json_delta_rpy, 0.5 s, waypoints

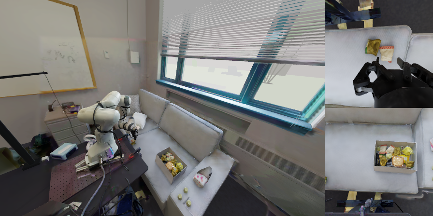R 368 323 38, 0 -4 -100, 11 99 -4, 65. Camera -73 -677 1075, 62 64 -45, 74 -67 6

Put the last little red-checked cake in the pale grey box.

{"arm": {"position": {"x": 2.3, "y": 0.1, "z": -34.2}, "rotation": {"roll": 0.1, "pitch": -1.7, "yaw": -0.6}}}
